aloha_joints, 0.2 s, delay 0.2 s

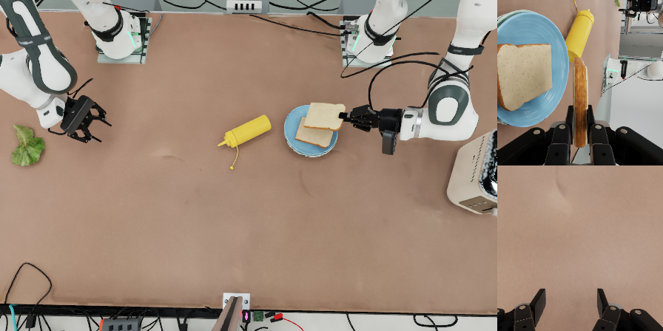R joints -39 2 37 -152 50 151 -110, 428 -488 81, 11 40 -91, 89 -44 -9, 62. L joints 4 16 2 -134 -60 98 61, 398 340 167, -28 -88 -39, -9 -38 92, 16. Camera 868 33 1051, -32 0 -95, -1 100 0
[0.065, 0.276, 0.044, -2.340, -1.043, 1.715, 1.058, 0.18, -0.681, 0.043, 0.645, -2.646, 0.866, 2.633, -1.919, 0.71]

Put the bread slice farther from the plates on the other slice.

[0.068, 0.478, 0.000, -2.276, -1.162, 1.727, 1.198, 0.18, -0.754, -0.029, 0.551, -2.681, 0.806, 2.632, -1.835, 0.70]
